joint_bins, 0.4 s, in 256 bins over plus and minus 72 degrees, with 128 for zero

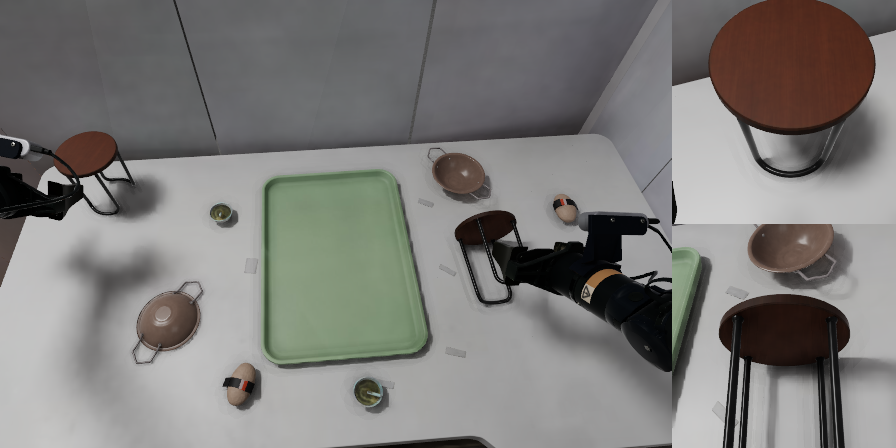R joints -11 79 -15 -37 -29 36, 310 -286 127, 79 19 -59, 6 -97 -23, 100. L joints 31 112 -69 -72 36 104, 468 438 151, 73 -21 -64, -29 -96 -2, 100. Camera -10 24 699, 56 -4 -83, -8 -100 0

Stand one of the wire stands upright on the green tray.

134 143 122 146 123 114 255 128 128 128 128 128 127 255
